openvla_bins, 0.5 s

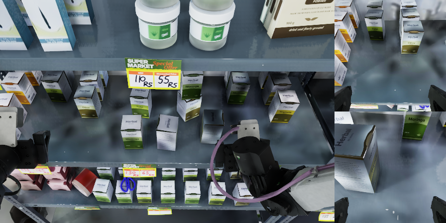R 189 87 703, -5 -37 93, 100 -7 2, 86. L -324 56 593, 0 -38 92, 100 0 0, 77. Camera 672, 0 -63 -77

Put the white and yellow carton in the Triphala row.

85 123 122 136 130 134 244 128 128 128 128 128 128 223
